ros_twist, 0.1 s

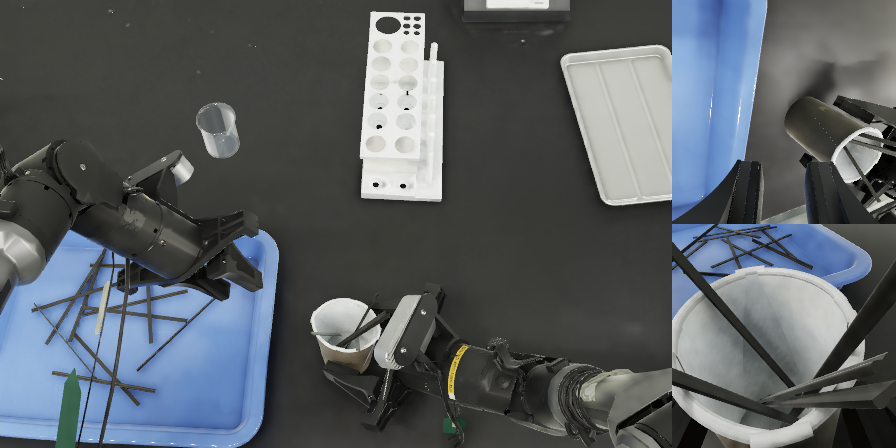R 311 22 44, 37 83 -41, 91 -41 -2, 54. L 341 140 126, 0 -53 -85, 14 -84 53, 20. Camera 5 -3 862, 48 5 -87, 4 -100 -4

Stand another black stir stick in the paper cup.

right_twist: {linear: {x: 0.000, y: 0.000, z: 0.000}, angular: {x: 0.00, y: 0.00, z: 0.00}}
right_gripper: {position: 0.054}
left_twist: {linear: {x: 0.015, y: 0.050, z: -0.034}, angular: {x: 0.42, y: -0.25, z: -0.56}}
left_gripper: {position: 0.020}
